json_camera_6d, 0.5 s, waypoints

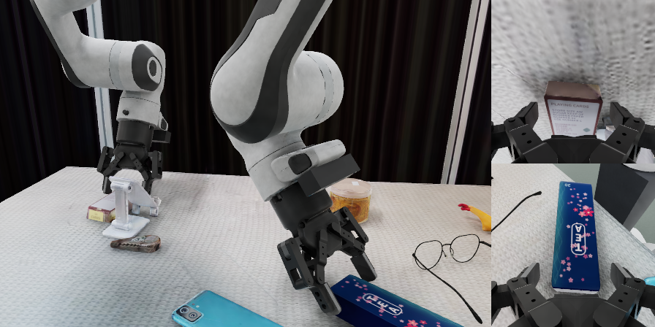R 138 166 478, 47 86 -20, -70 23 -67, 85. L -260 65 801, -12 99 -11, 96 9 -28, 85. Camera 333, 0 -95 -31
{"right": {"position": [0.138, 0.166, 0.478], "rotation": [0.534, -0.459, -0.710, -0.703, 0.226, -0.674], "gripper": 0.085}, "left": {"position": [-0.260, 0.065, 0.801], "rotation": [0.261, 0.144, 0.955, 0.957, 0.089, -0.275], "gripper": 0.085}}

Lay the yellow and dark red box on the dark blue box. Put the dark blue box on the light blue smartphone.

{"right": {"position": [0.138, 0.168, 0.477], "rotation": [0.532, -0.456, -0.713, -0.708, 0.223, -0.670], "gripper": 0.045}, "left": {"position": [-0.261, 0.066, 0.799], "rotation": [0.261, 0.144, 0.954, 0.957, 0.089, -0.275], "gripper": 0.045}}
